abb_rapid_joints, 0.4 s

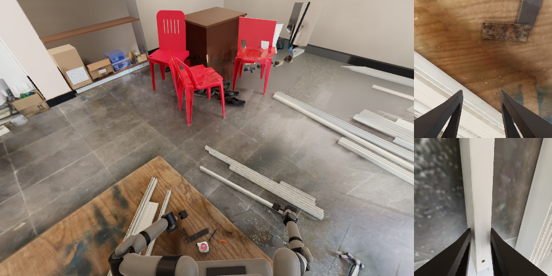R joints -12 28 -2 -56 -46 16 -35, 492 -461 16, 37 -23 -90, 74 -50 44, 23. L joints -42 62 -66 -104 18 53 -30, 371 313 147, 6 5 -100, -85 -52 -8, 45. Camera -48 72 1340, 70 1 -71, -1 -100 -3
T_ROB_R: MoveAbsJ [-11.7,28.1,-2.5,-55.9,-46.2,16.0,-35.5], vmax, fine, tool0;
T_ROB_R: g_MoveTo 22.8;
T_ROB_L: MoveAbsJ [-42.3,62.4,-66.4,-104.1,17.6,53.1,-29.9], vmax, fine, tool0;
T_ROB_L: g_MoveTo 44.8;

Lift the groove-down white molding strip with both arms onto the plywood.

T_ROB_R: MoveAbsJ [-11.7,28.0,-2.5,-55.3,-46.3,15.9,-35.7], vmax, fine, tool0;
T_ROB_R: g_MoveTo 0.0;
T_ROB_L: MoveAbsJ [-42.4,62.5,-67.4,-104.5,17.4,52.8,-29.8], vmax, fine, tool0;
T_ROB_L: g_MoveTo 44.7;
